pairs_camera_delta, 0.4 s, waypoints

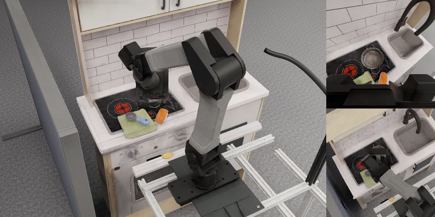R -23 -24 1171, 17 15 97, 99 -3 -17, 52. Camera 847, 1 -74 -67

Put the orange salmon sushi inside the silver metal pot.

position x=+9 y=+17 z=-3 rotation rx=-1.0 ry=+4.2 rz=+4.1 grip=-1
